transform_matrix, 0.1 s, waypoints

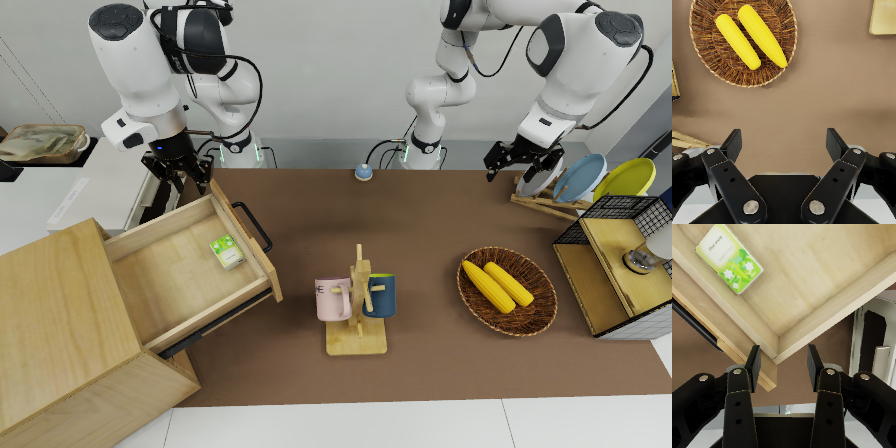R 584 -335 353, 1 -2 -100, -9 -100 2, 45. L 564 385 351, -3 -4 -100, -1 -100 4, 87. Camera 1086 -48 901, -59 4 -81, 4 100 3
right matrix: 0.996 -0.087 0.008 0.584 -0.087 -0.996 -0.017 -0.335 0.010 0.016 -1.000 0.353; gripper: 0.045
left matrix: 1.000 -0.014 -0.026 0.564 -0.015 -0.999 -0.036 0.385 -0.026 0.036 -0.999 0.351; gripper: 0.087

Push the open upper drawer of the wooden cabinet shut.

right matrix: 0.978 -0.200 0.052 0.580 -0.197 -0.979 -0.055 -0.308 0.062 0.044 -0.997 0.360; gripper: 0.014
